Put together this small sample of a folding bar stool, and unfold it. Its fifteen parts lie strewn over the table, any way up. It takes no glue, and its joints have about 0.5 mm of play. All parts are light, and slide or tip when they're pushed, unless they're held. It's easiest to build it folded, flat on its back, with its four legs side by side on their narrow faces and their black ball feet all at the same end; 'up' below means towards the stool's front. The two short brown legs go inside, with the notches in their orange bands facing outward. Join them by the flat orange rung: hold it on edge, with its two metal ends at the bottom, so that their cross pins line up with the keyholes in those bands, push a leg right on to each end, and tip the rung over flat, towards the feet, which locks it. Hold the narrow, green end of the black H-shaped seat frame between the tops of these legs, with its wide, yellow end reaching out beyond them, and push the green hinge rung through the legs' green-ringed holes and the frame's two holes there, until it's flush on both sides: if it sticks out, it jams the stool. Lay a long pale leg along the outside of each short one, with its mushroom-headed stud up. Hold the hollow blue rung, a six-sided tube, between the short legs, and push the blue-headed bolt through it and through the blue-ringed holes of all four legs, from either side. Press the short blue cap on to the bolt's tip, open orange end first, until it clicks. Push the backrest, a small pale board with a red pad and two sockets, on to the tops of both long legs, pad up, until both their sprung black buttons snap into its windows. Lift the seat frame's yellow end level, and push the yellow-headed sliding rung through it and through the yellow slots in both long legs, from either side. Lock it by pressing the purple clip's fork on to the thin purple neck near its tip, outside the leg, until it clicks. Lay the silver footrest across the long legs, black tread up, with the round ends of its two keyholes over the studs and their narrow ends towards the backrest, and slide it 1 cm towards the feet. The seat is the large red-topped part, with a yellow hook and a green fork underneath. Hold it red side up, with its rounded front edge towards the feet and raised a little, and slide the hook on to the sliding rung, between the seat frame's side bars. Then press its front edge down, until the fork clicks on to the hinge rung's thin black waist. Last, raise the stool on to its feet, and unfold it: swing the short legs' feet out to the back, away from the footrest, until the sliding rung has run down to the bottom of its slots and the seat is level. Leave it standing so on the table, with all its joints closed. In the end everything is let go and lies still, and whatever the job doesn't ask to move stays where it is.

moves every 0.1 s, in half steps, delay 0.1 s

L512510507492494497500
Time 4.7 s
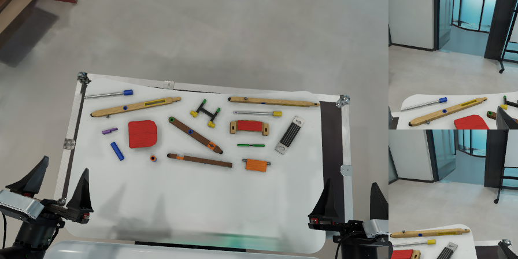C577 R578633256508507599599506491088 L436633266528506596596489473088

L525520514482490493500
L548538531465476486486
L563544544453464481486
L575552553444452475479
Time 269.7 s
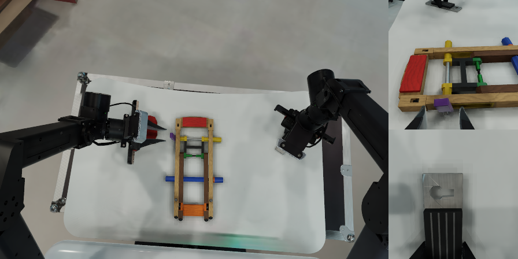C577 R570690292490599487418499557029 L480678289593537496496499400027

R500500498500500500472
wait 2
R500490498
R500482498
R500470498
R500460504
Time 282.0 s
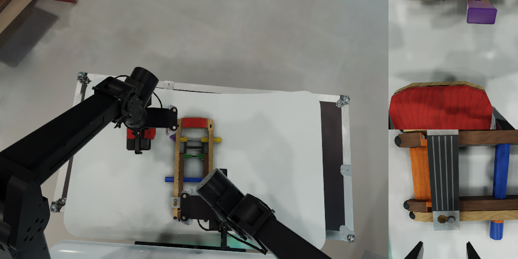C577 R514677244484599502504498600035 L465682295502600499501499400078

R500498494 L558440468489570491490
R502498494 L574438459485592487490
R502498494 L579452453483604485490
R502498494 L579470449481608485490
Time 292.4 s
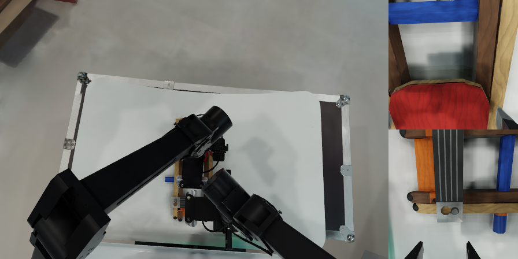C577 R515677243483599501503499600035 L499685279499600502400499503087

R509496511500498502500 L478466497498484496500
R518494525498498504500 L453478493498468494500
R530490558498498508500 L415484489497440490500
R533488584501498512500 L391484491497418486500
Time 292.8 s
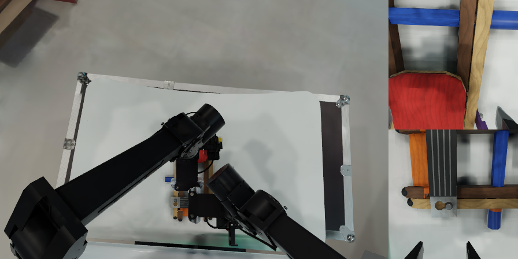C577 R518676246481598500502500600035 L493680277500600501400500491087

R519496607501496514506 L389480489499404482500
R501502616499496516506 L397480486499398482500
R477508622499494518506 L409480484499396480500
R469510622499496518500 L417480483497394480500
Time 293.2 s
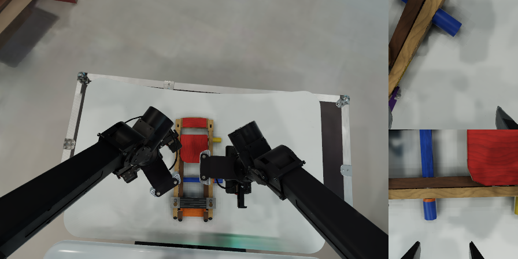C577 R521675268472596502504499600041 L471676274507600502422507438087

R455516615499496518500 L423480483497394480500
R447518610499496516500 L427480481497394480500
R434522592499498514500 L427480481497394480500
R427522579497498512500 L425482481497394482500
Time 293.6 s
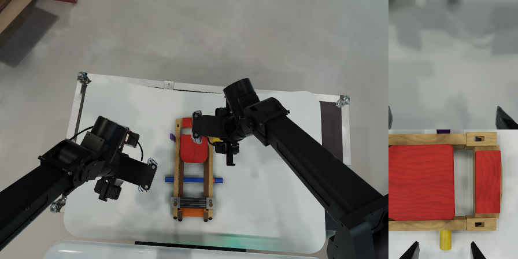C577 R512678291463593502503499600042 L455672269513599508477511403087

R439520550497500508500 L427482482497394482500
R452514529496500506500 L429480480497394480500
R475506510 L439480480497394480500
R488502503 L446482475497394482500
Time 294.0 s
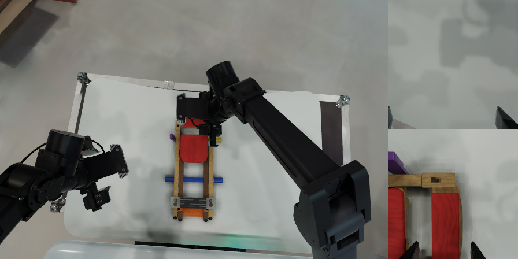C577 R503682301459591502502499600042 L440669265514598517542510410087

R496502496 L462484474497398482500
R496502496 L470484476497400484500
R496502498 L483488483497422488500
R494502498 L489492489498442492500
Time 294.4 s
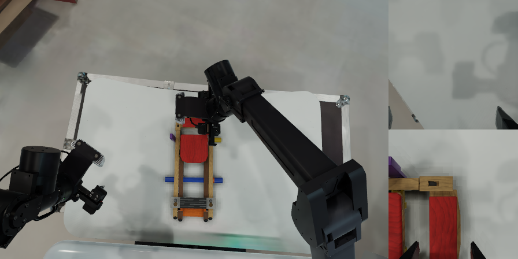C577 R502682301459591502502499600042 L434665260511597524586503450087

R496502498 L496498494498468496500
L498500498498486498500
hold
hold
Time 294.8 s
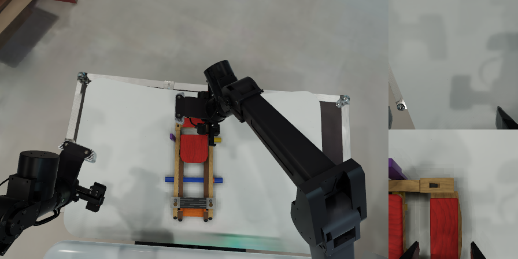C577 R502682301458591501502500600042 L433664259509597524594500466087

L498500504
L498500504
L498500504
L498498504
L500498504
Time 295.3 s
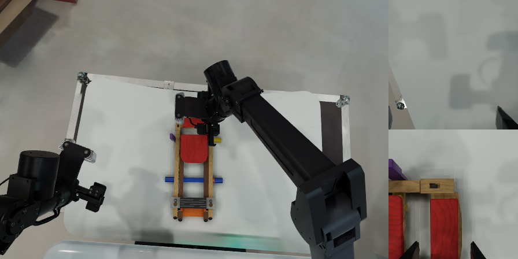C577 R502682301458591501502500600042 L433665258509597524594499467087

L500498504
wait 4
R498504500
R498510500
R494520500
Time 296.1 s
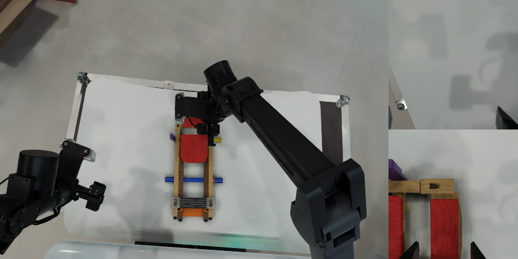C577 R501682301458591501502500600042 L433664259509597524594500467087

R492524502
R494520500
R496518500
R496516502
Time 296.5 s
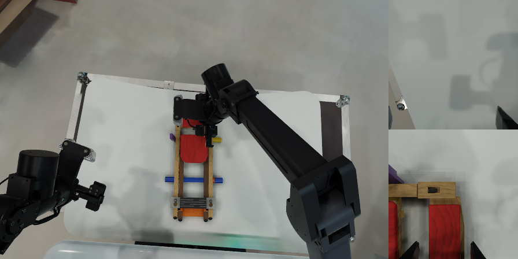C577 R500686301458591501502500600042 L433664259509597524594500467087

R496518502
R496518500
R496516502
R496516502
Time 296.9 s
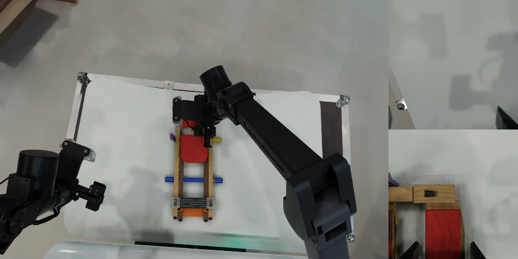C577 R499689301458591501502500600042 L433664259509597524594500467087

R498510502
R500504502
hold
hold
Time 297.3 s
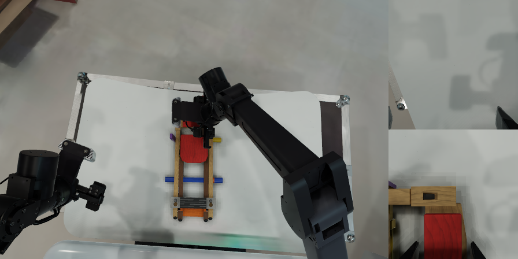C577 R499690301458591500502501600042 L433664259509597524594500467087

R500500502502500500460
R502500502502500500460
R502500500500500500469
R502500500500500500469
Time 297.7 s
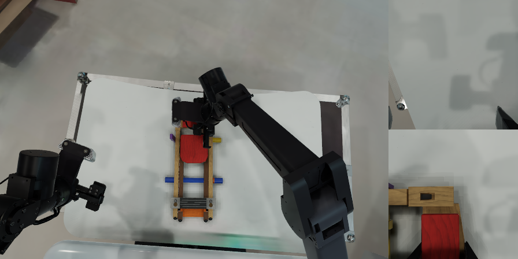C577 R499690301458591501502500600032 L433664259509597524594500467087

R502500500500500500469
hold
R502490500504500500490
R502482500508500500490
R500462502516500499490
R496440504524500501490
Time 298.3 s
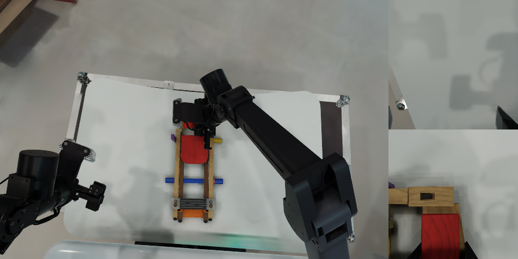C577 R500690300459591503503498600032 L433664259509597524594500467087

R490424507532498502490
R489420509536498504490
R491420511536498502490
R493418512536500502490
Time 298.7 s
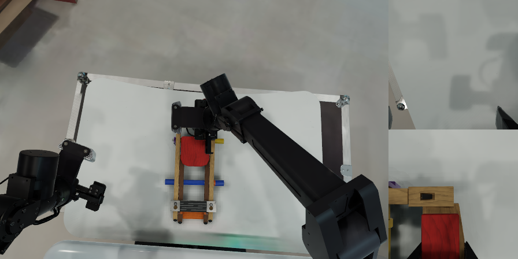C577 R500679299459590517502482598032 L433664259509597524594500467087

R495414516538500502490
R495412518540502504490
R495412518542502503490
R493412516542502501490
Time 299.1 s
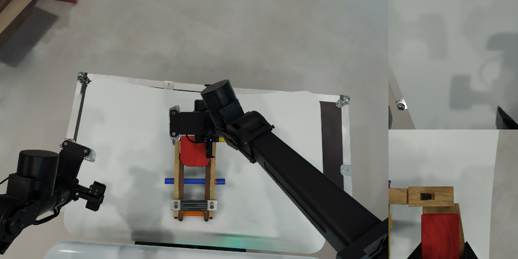C577 R500666298459585533501465594032 L433664259509597524594500467087

R493410516544502501490
R493408514544502503490
R495408514546502503490
R495406516548502503490
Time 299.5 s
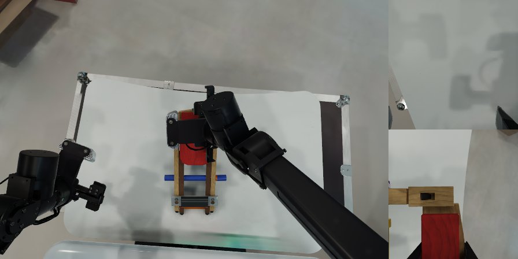C577 R500654297460577549500446584032 L433664259509597524594500467087

R495406514550502503490
R497406514550502503490
R497410512550504505490
R499412514550506505490
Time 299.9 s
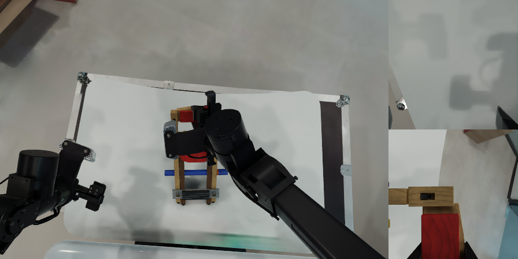C577 R499643295458564564498429570032 L433664259509597524594500467087

R501414516552506503490
R505414518554508503490
R507416516556510503490
R509420513554510503490
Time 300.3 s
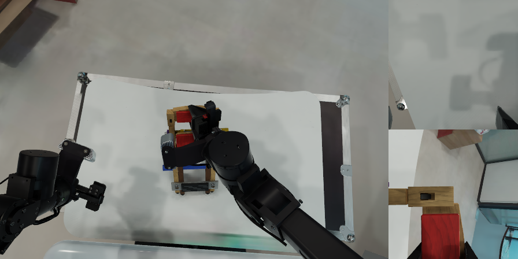C577 R498635293456548576498415552032 L433664259509597524594500467087

R509428511554510503490
R511432511552510503490
R511442511544510501490
R511448511536510502490
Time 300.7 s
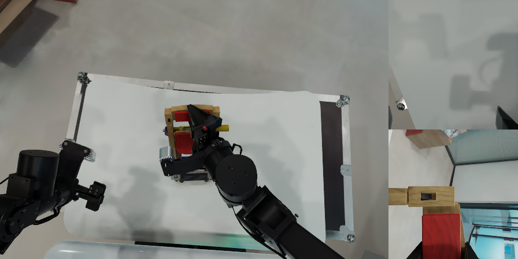C577 R498628292456528585499405531033 L433664259509597524594500467087

R510460505524510503490
R508468498514508505490
R507472488506506504490
R505476482502506504490
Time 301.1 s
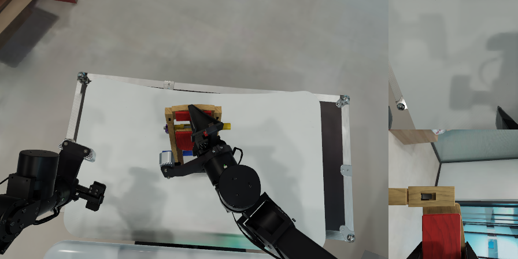C577 R498626291458521588499402522032 L433664259509597524594500467087

R503480476500504504490
R501484476498504506490
R502490474496504506490
R498494474496502504490
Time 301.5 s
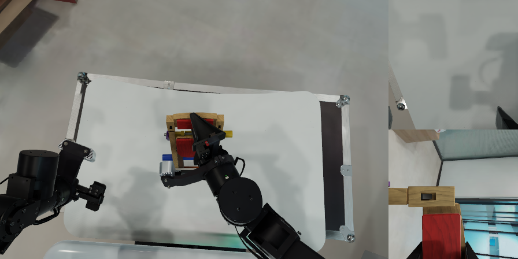C577 R499624286459522588499403524032 L433664259509597524594500467087

R497494482
R499498486496502502490
R501500486494504502490
R501502486494504502490
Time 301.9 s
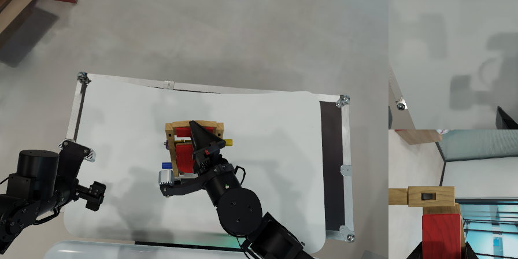C577 R499624282459524588500404526032 L433664259509597524594500467087

R501502486494502502490
R501498488494502502490
R503494492496504504490
R502492494498504504490
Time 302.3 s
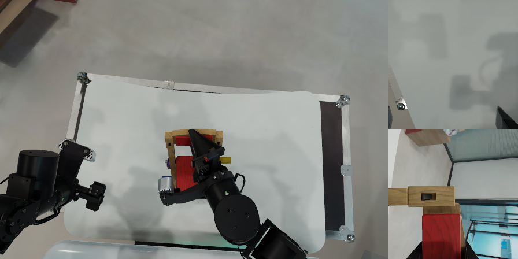C577 R498627278458530586498405532032 L433664259509597524594500467087

R502488498498506504490
R504484502502506504490
R504482506504506504490
R502482508504504506490
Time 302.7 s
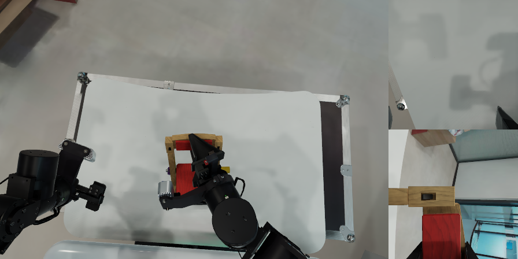C577 R498628277458532585498406535032 L433664259509597524594500467087

R502482508504504504490
R502482508504504504490
R502482508504504506490
R502484508504504504490
R500484506504504504490
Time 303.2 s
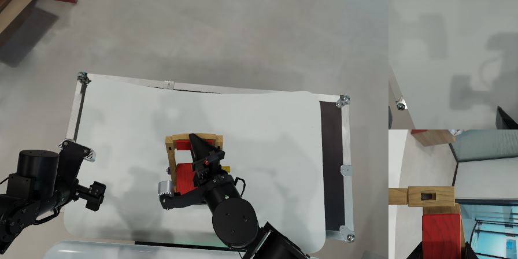C577 R499627277458532585498406535032 L433664259509597524594500467087

R500486504504502504490
R498490504
R498492502
R498494500
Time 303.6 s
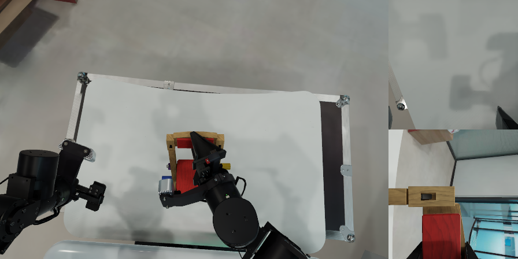C577 R499626278460531586500406534032 L433664259509597524594500467087

R496494500
R496496500
hold
hold
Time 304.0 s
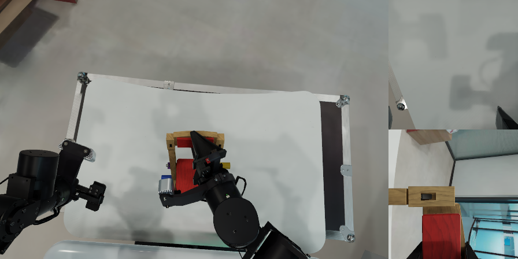C577 R499626278459530586500406533032 L433664259509597524594500467087

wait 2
R500500498
R500502496
R500502494504500500490
R502504492506500498490
R503506490506502498490
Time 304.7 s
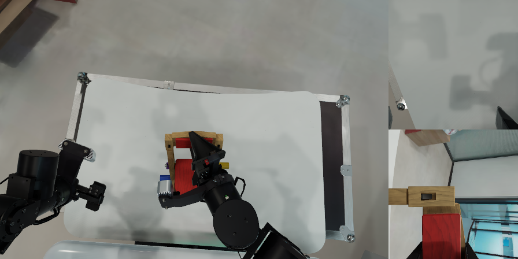C577 R498625277459529586500405532032 L433664259509597524594500467087

R505506490506502498490
R505506490508502498490
R505506490508502500490
R505504492508502500490
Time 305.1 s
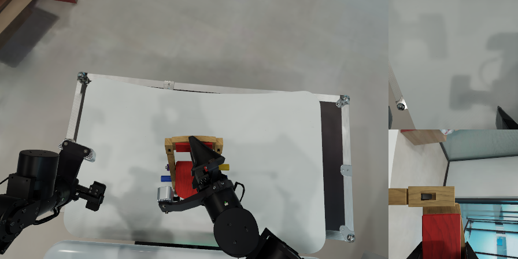C577 R498626275459525588500404528032 L433664259509597524594500467087

R503504492506500498490
R504506494
R504506494504502498490
R504506496
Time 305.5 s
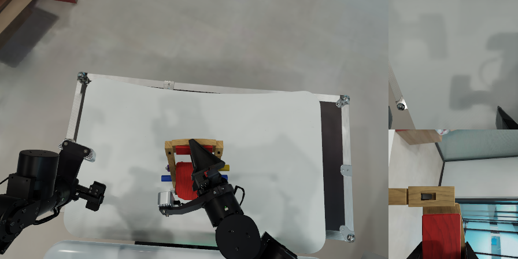C577 R498626274459522588499403524032 L433664259509597524594500467087

R504506498
R504506500
R504506500
R504506500
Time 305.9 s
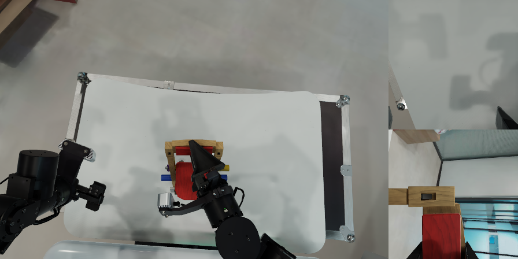C577 R498626274459521589500403523032 L433664259509597524594500467087

R504506500
R504506500
R502504500
R502504500
R502504500
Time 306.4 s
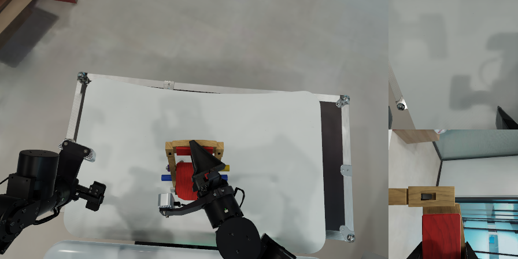C577 R499626274460521589500403522032 L433664259509597524594500467087

R502506500
R502508500
R502506500
R500506500
R500506500
R500506500
R500506500
R500506500
R500504500
R500504498
R500504498
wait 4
R500502500498498500528
R500504500498498500528
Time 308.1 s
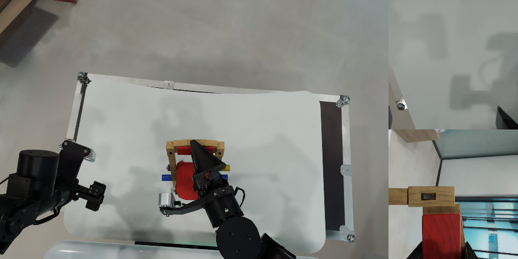C577 R499626274460521589500403522034 L433664259509597524594500467087

R500502498498498500524
R500498500500500500505
hold
hold
